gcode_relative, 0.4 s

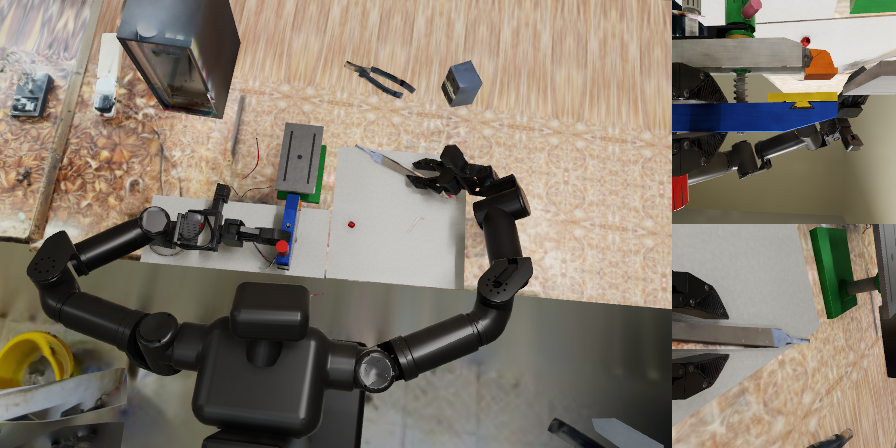R 568 -302 34, 28 71 -65, 93 -37 0, 36. L 297 20 147, 3 -100 -1, 1 -1 100, 26. Camera -20 -146 1445, 28 3 -96, 13 -99 0

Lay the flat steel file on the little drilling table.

T1 G91 G1 X1.7 Y3.8 Z-3.7 A0.0 B0.0 C0.0 S35.7
T2 G91 G1 X0.0 Y0.0 Z0.0 A0.0 B0.0 C0.0 S0.0
